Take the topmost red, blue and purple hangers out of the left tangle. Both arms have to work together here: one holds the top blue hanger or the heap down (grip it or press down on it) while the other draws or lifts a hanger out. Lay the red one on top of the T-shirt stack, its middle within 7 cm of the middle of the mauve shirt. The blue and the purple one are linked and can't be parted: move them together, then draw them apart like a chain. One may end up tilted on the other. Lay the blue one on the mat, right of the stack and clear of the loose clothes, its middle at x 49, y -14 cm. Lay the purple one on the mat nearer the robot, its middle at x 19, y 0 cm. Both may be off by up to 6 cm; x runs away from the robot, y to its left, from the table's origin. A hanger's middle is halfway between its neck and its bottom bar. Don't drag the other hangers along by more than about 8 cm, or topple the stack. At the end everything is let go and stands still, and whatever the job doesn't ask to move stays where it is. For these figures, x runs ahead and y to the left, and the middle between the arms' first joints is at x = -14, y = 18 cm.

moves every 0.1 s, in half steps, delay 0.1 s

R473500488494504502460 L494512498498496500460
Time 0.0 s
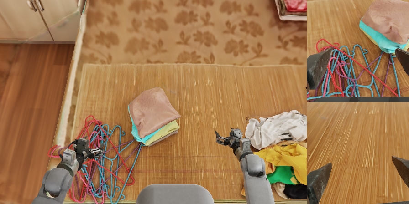C562 R601837381480557580597503523089e609779231 L436796355528555579595496469088e392749211

R445502477488510507460 L488524499494494500460
R420498473486510509460 L486534497492494500460e475472513
R443496481490506507463e488506495 L490520501496496500462e465458514
R445494483492506506475e494502496 L490526495494496500475
R442500475488508505486 L488532495494494500485
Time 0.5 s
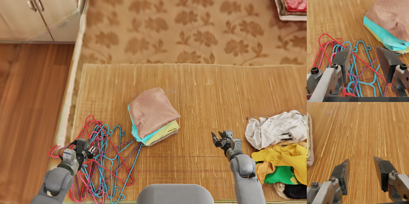C562 R590838375485564575599509513027e606780230 L433801355525558578596495473027e388745213

R418500471486508509500 L486534495494492500500e477472515
R443496481490504507500e551474515 L490522497496494500500e469458520
R447496481490502503500e547474521 L490526495494496502500
R441496477488508505500 L488532495492494500500
R420496473488506507500 L486534497492494500500e483480519
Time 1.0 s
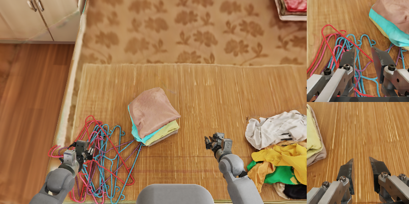C562 R577838369486571569599516503024e611778232 L430807354520561576598494479024e385741216

R445496483492504504500e517492525 L490520499e477468521
R445496485492504504500e506500526 L488524497496496500500
R443498479488506505500 L486532493494492500500
R420496475486508509500 L484534497494492500500e487488521
R443494487492506506500e491508525 L492520498496496498500e481476523
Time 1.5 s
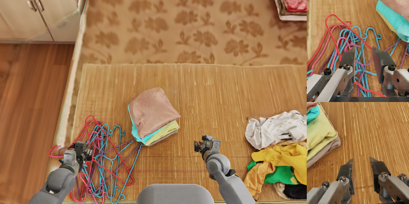C562 R561839361488579560598521493024e610779238 L427815354516565574599493485024e382738220

R443496489494504506500e491508525 L488522499494496500500
R443502481490506505500 L486530495492494500500
R421502477488508507500 L486532497494492500500
R441498485492506506500e486508527 L490522499496494500500e489490519
R441500487494504506500e500502534 L492524498496496500500e487486523
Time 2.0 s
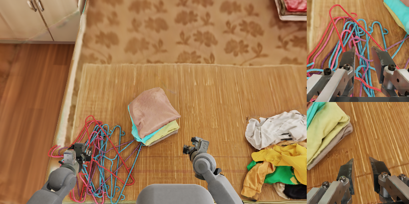C562 R547840357487583555596525485024e603784242 L424820353512568572599493490024e380737223

R445504485492506502500 L486526501494494502500
R423510478488506507500 L484534497492492500500
R443506487492504506500e490504533 L490520501
R447508489494504504500e502498540 L490522499496496500500e495496516
R447514487494504500500 L488528499494494500500e495500518
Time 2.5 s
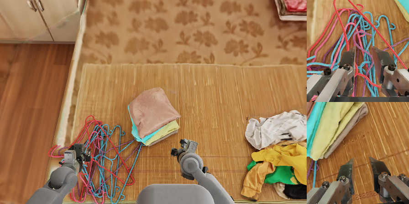C562 R533842352488586549593527477024e598786249 L421826353508571570600493495024e379738227

R425518480490504505500 L486532501494492500500
R447512487494504504500e484504529 L490522501496494500500
R447512491496504504500e490500535 L492524500496496500500e499504514
R445518489494502500500 L488528503496494500500e497506518
R427524484492502502500 L484532503494492500500
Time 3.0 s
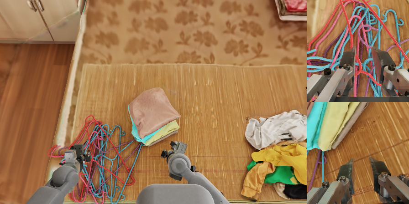C562 R518846348487589544592528471024e592788256 L418833353504574567600493501024e379740230

R449516491 L490522503496494500500
R451518491496502502500e479502523 L492522504496496500500
R443524491e474502528 L492528506494494500500e501514518
R429528490496502502500 L488532507494494500500e503514522
R451520491 L492520506
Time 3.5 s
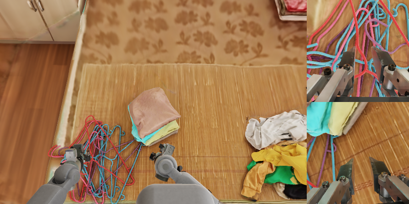C562 R504851345486590541590529468024e583790260 L416840354501577564600494506024e381744233

R451520493 L494522508498496500500
R444526493498502500500e472500532 L499526512496496500500
R431530488e468498538 L499530514496496500500e506520526
R454520499498500500500 L495518514e498504526
R462516496 L497516510498496500500
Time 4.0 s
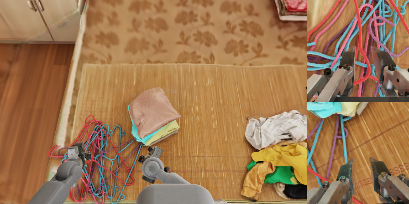C562 R491857343486591539589529466024e576790265 L415845357499579562599494509024e382748237

R464514496e486496527 L497516510
R464514494498500502500e490492533 L501516510498498500500
R474512500 L498512508e497500520
R480510501 L500508506e493494520
R482508499 L496506504498498502500
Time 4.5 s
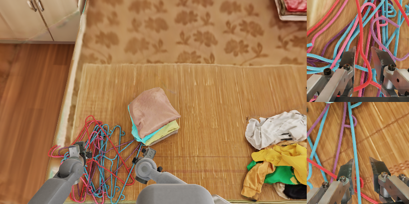C562 R484860342485591538589530465024e572789270 L415848359498579561599494511024e383750240

R484506499500502500500e500490534 L498508504
R484504499e504488540 L502506506
R488504507 L500508504e495494514
R488506503 L500506504e493492514
R490504501 L496504502
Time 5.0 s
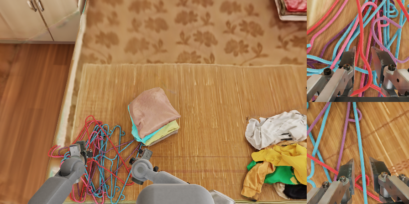C562 R481862342485591538588529464024e571788274 L415850360497580560599494512024e382750243

R494500500e505492524
Re507492524
R504500506
R502500504
hold
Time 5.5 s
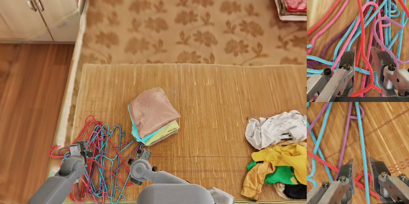C562 R479862341485591538588530464024e571787277 L415850360497580560599495512024e382750243

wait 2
R500506502 L500504504
R500512504 L500510506
R498516504 L500512508
R496514504e504490526 L500514506
R494512502498500500500e504488532 L500514508
R500512508 L502514506e501502514
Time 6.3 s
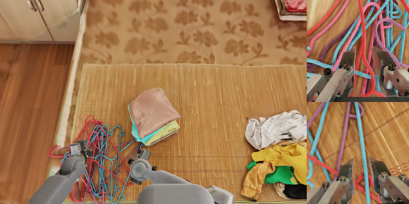C562 R479865342485591538588530463024e571786279 L415852362497580560599495512024e383751245

R502514508 L502514506e499500514
R498516504 L498512508
R496514504e499492520 L498512508
R494512502e499490524 L500514508
R498512508 L502514508
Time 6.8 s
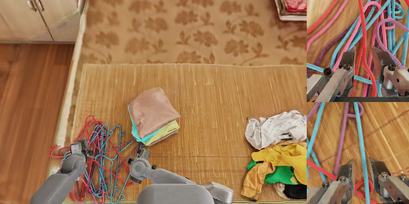C562 R478868344485591538588530463024e571785282 L415856364497580560599495512024e384753247

R500516506 L502514508
R498516502 L500514508
R496512502 L500514506
R496506500e497494514 L500508502e498498508
R496502498e499492514 Le496494506
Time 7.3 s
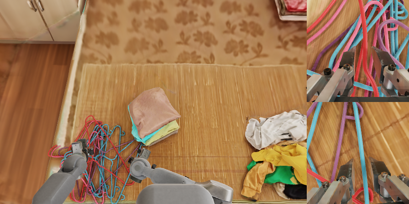C562 R479872344485591538588529463024e571784284 L415859365497580560599495512024e385755249

hold
hold
R502500500500502500476 L500500500502500498477
R502500500500502500476 L500500500502500500477
R500500500500500500484 L498502498500500500485
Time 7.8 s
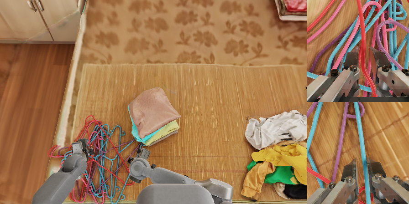C562 R478872345485591538588529463010e571784285 L415859366498579561599494512011e385755249

hold
hold
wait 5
L477492515
L452484531500500502496
L430476544502498506496
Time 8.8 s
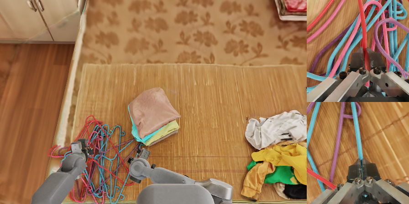C562 R478872345485591538588530463005e571784285 L414859367499580560599493511005e385754250

L425472548504498506496
L443460557502500500495
L456448567500500496495
L479428581499500490496
L493420585497500486496
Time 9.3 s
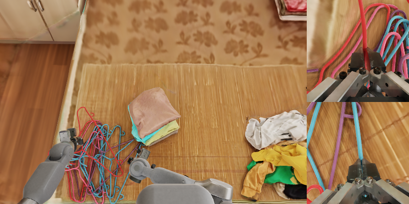C562 R478872345485591538588530463005e571784285 L401849380501581559599492510005e383750258

L501412592497500484496e498476568
L503414592497502484496e498470576
L499416586497502486496
L501418584497500486496
L497450552498502494496e490436561
